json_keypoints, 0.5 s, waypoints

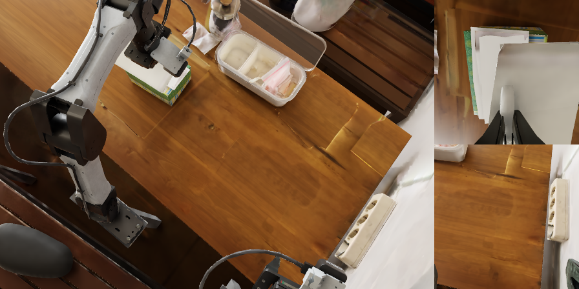R 169 -197 319, 69 15 -71, 20 -98 -1, 98. L 370 339 188, 11 2 -99, -99 -12 -11, 9. Camera 125 -40 972, 20 15 -97, 61 -79 0
{"right": {"points": [86.0, -214.1, 403.9, 156.8, -138.7, 319.1, 180.6, -254.4, 318.4]}, "left": {"points": [357.2, 336.8, 307.7, 356.0, 337.5, 186.9, 384.2, 340.8, 190.0]}}

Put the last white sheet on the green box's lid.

{"right": {"points": [86.1, -214.0, 403.6, 156.8, -138.6, 318.8, 180.7, -254.4, 318.1]}, "left": {"points": [386.8, 342.4, 260.0, 389.7, 344.3, 139.7, 409.5, 346.8, 141.8]}}
